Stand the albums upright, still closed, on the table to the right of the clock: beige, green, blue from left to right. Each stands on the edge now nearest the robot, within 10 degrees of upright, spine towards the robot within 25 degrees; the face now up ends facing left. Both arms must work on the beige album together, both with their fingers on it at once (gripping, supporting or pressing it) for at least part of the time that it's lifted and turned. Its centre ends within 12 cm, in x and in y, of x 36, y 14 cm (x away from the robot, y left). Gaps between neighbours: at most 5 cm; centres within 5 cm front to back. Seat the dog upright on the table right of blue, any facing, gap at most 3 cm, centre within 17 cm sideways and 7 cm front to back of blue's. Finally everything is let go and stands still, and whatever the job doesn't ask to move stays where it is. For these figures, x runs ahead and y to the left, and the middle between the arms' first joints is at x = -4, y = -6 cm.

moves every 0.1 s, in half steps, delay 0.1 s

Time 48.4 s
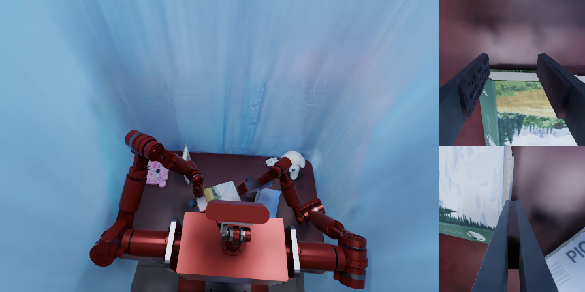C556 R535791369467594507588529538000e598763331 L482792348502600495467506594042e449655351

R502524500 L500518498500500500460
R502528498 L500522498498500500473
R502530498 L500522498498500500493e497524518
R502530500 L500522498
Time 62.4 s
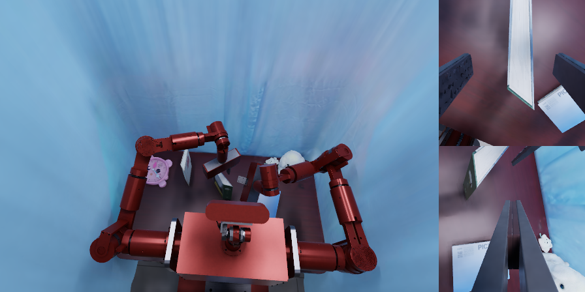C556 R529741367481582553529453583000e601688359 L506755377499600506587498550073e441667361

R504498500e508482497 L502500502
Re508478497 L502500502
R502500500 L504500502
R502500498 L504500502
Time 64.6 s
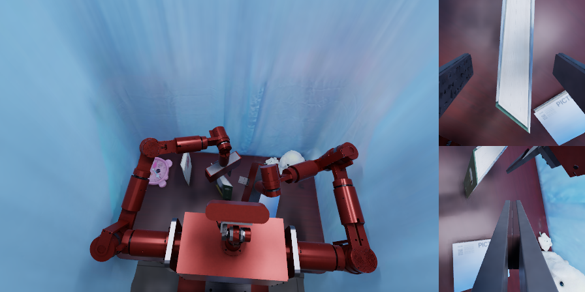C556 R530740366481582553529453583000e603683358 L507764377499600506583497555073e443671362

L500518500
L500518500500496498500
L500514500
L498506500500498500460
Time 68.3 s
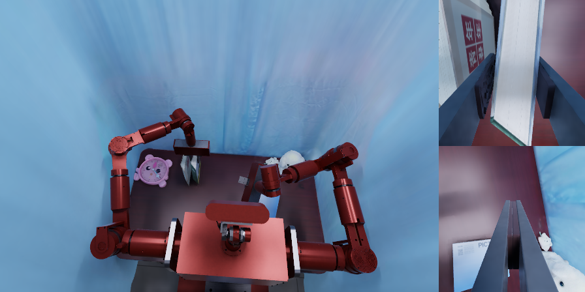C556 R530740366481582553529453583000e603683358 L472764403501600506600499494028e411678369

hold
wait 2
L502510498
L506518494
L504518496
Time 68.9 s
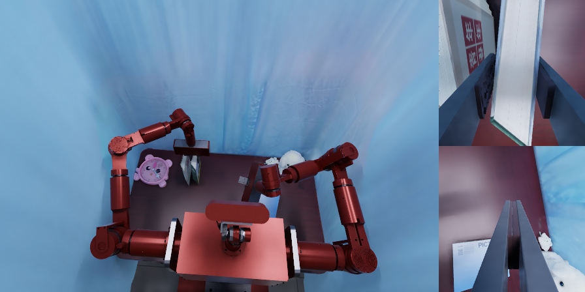C556 R530740366481582553529453583000e603683358 L473764403502600506600499494028e411678369

L502514500
L500512500
L500512498
L500506500500500498519
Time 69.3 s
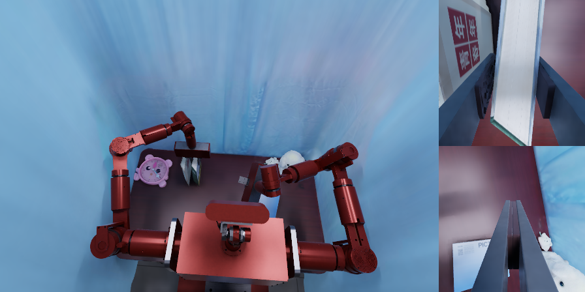C556 R530740366481582553529453583000e603683358 L473768402502600505600499494028e411680370

L500502500500500498519
L500500500500500500510
hold
hold
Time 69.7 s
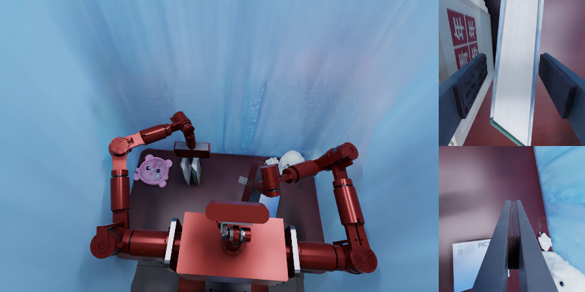C556 R530740366481582553529453583000e603683358 L473768402502600506600498493047e411680370

hold
L500488500
L500476500
L500474500
L500474500
L500472500
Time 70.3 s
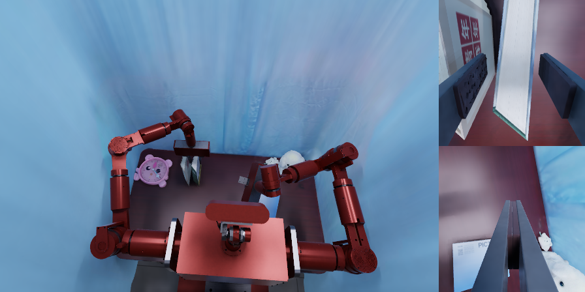C556 R530740366481582553529453583000e603683358 L473764402502600506600498494047e411678369

L500470500
L500472500
L500474500
L506474500
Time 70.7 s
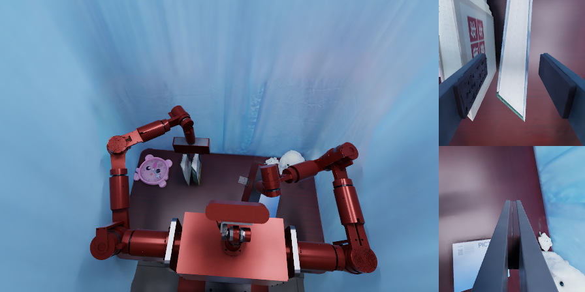C556 R530740366481582553529453583000e603683358 L473758402502600506600498494047e411675368

L512474499
L512474499
L512476499
L516480499
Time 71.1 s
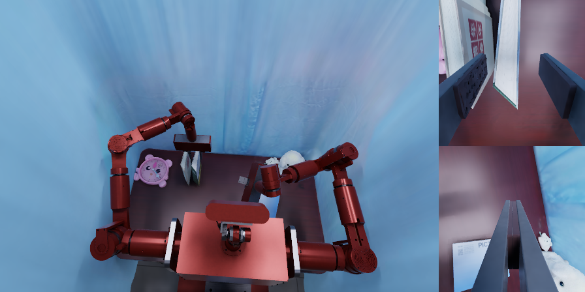C556 R530740366481582553529453583000e603683358 L475753402502600506600498494047e413673368

L522482499
L522482499
L520484499
L518486499
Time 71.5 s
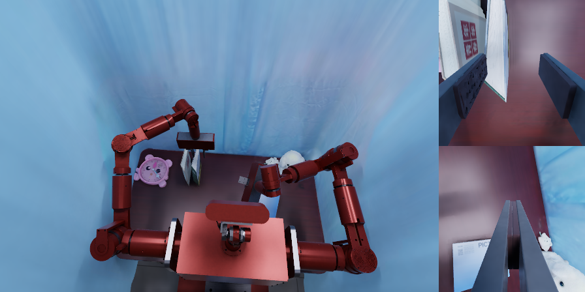C556 R530740366481582553529453583000e603683358 L479749402502600506600498494047e417671367

L514488499
L508494499
hold
hold
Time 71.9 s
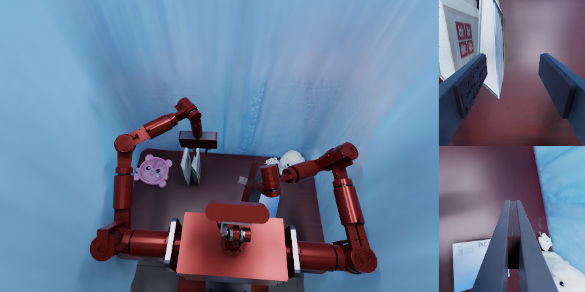C556 R530740366481582553529453583000e603683358 L481747402502600506600498494047e420670367

hold
R504506502498498496500e502500500
R512520503493498490500e504502500
R524540506487498483500e504506502
R535558510480496475500e506510502
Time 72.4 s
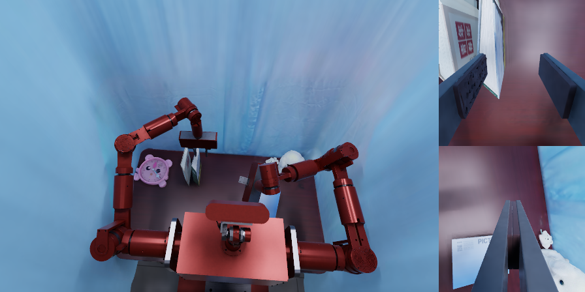C556 R532743367484585550525454585000e603683358 L481747402502600506600498494047e420670367

R545572509474496470500e508512503
R555582508468496470500e510514503
R561586510464496470500e514516503
R567586511462498473500e514518503
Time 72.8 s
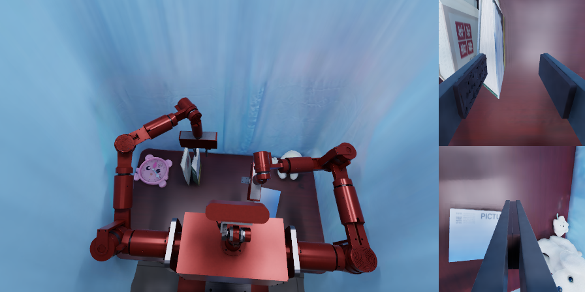C556 R542759369502595531513469594000e605686358 L481747402502600506600498494047e420670367

R569582511460498479500e516518503
R569578515461500485500e518518503
R568572521465502488500e516516503
R566564524469502492500e512516501
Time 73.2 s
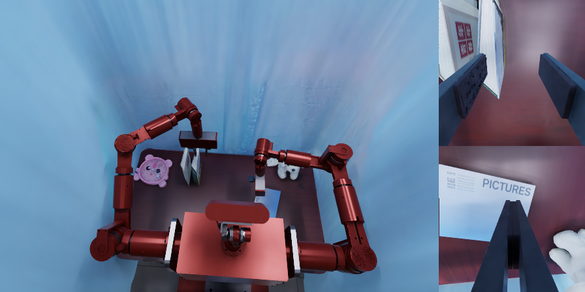C556 R556776372517599504509495599000e609689359 L481747402502600506600498494047e420670367

R564558528474502498500e514514501
R558550532480504499500e514512501
R552540533486504501500e510512501
R544530529490502503500e510510501
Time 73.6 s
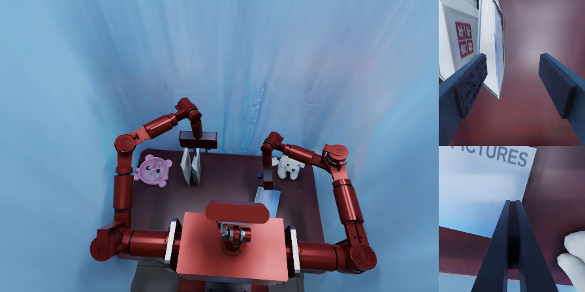C556 R569787379519597486510512599000e611692359 L481747402502600506600498494047e420670367

R534522522494502502500e506506500
R519512513e502504500
R506504506e500502500
hold
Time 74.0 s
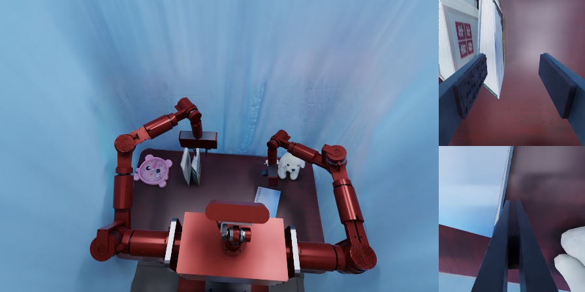C556 R575791383518597483511515598000e613693359 L481747402502600506600498494047e420670367

hold
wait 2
L508502495498500498500e502502500
L525510484496496494500e506504502
L552520466491492487500e510508503
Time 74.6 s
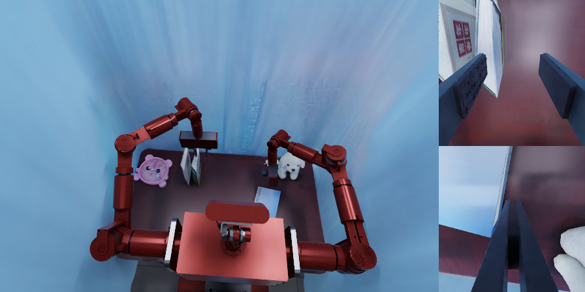C556 R576791383518597483511516598000e613693359 L483747401504600505600497494047e420671367

L577528447485486481500e514510503
L597532429478480475500e520514505
L612532414472474474500e524518504
L623528399466466472500e528522504
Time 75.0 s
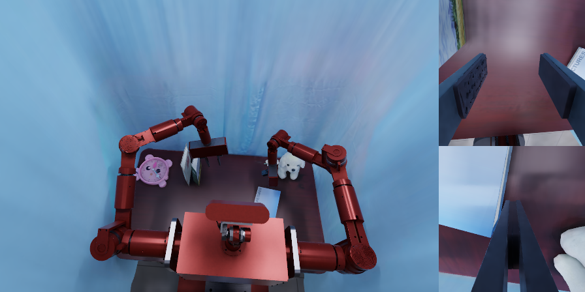C556 R576791383518597483511516598000e613693359 L501752389519598494598481508047e424673368

L631524387458460473500e530524504
L632516383450452473500e534526504
L630508383442444478500e534528504
L625502389437440484500e538532501
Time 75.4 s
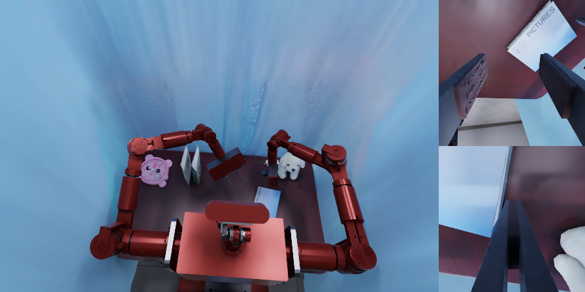C556 R576791383518597483511516598000e613693359 L529756365544586474583472548047e431678368

L617500400431436493500e540532499
L606504415428430499500e540532497
L594512432428428507500e538532497
L581522450427426513500e538534495
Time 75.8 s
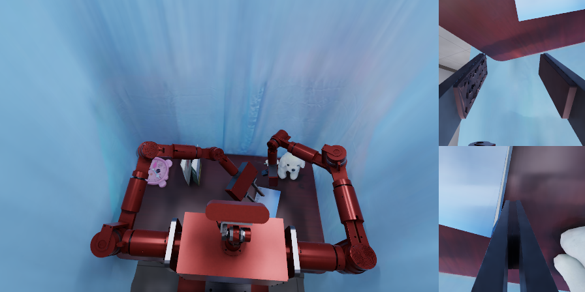C556 R576791383518597483511516598000e613693359 L553757346565566462546505588046e439684368

L566536463429426519500e536534494
L546552475432428525500e536532492
L529564484438432528500e534528492
L513574489442436530500e531528490
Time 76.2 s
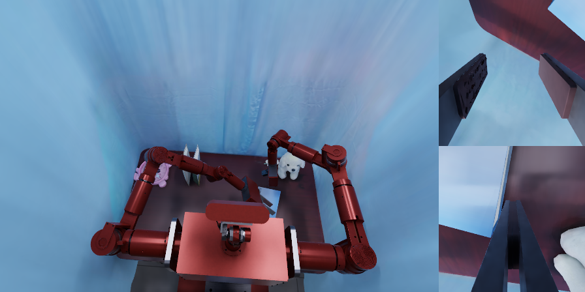C556 R576791383518597483511516598000e613693359 L565766339575558469492555583046e446691367

L499580490450442529500e527526490
L487578491458446531500e523522490
L481572489466454528500e522518493
L479560491473464522500e516516493
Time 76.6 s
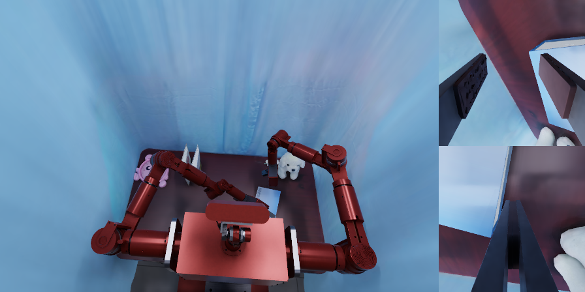C556 R576791383518597483511516598000e613693359 L565782337573565479449572547046e451696365

L481544493481474517500e512512495
L490524495491486511500e508504495
L496510496496496504500e502502498
hold
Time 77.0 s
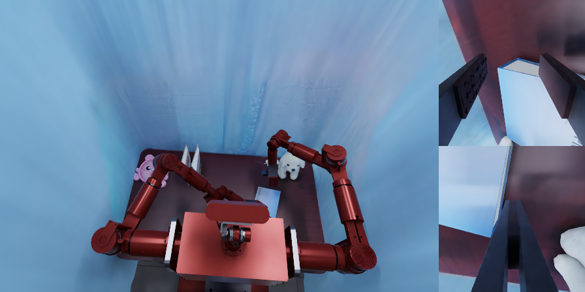C556 R576791383518597483511516598000e613693359 L561790336568571483435570529046e454698364

hold
hold
hold
R502512502 L500510498500500500460
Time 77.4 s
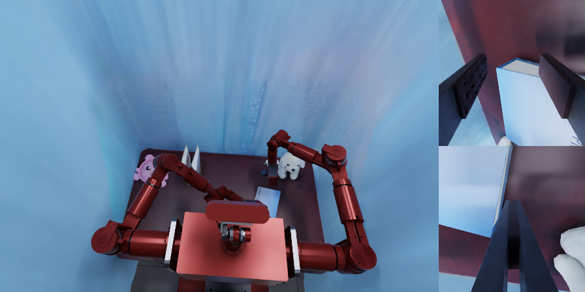C556 R576791383518597483511516598000e613694359 L561790336568571483434570529046e454698364

R502524504 L500518498500500500460
R500528504 L500522496500500500469
R500528504 L502522496500500500489
R502522504 L502516498
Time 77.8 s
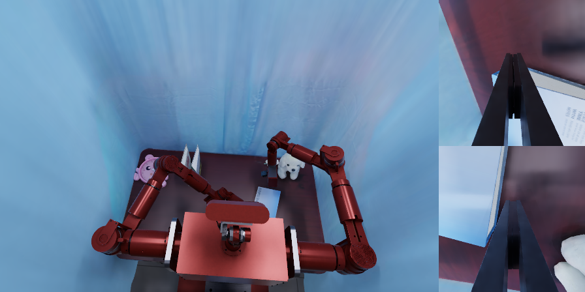C556 R576796383517597482512516598000e612696360 L562793335568571482435570528000e454702364

R498518494 L505512508
R495518484 L507514518
R495518482 L507514518
R493510478 L507508520
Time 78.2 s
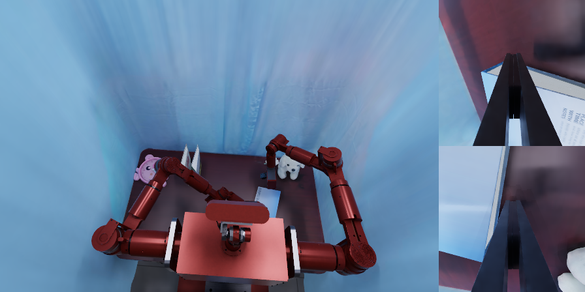C556 R575800382517597482511516598000e612698360 L563797337568571483435570529000e455704364

R490502475 L508502524
R492498476 L507500522
R483498485482500505500 L493500515
R473498490467500510500 L477500510
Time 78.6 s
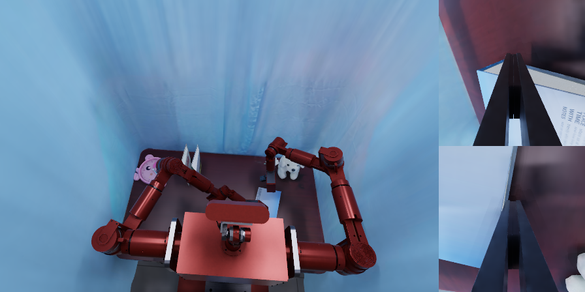C556 R574800380517597482512516598000e612699360 L564797337568570479435571528000e457703363

R477500490473502510500 L481502509
R483500489484500507500 L489500509
R486490495494502506500 L487500513502502502500
R484478499502504506500 L481502515504504506500
